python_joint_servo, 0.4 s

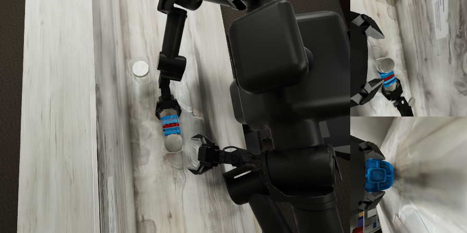R joints -47 -44 97 -101 149 -15 -19, 291 -17 45, -2 70 -71, -100 -3 0, 89. L joints 40 79 -26 -159 57 9 61, 231 172 251, 75 -18 -64, -23 -97 -1, 107. Camera 286 166 1024, -3 -19 -98, -99 12 0
right.servo_j([-0.823, -0.766, 1.696, -1.762, 2.595, -0.254, -0.331])
right.gripper.move(0.089)
left.servo_j([0.694, 1.386, -0.453, -2.780, 0.994, 0.162, 1.070])
left.gripper.move(0.107)

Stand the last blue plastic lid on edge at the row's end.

right.servo_j([-0.813, -0.754, 1.700, -1.744, 2.600, -0.242, -0.329])
right.gripper.move(0.081)
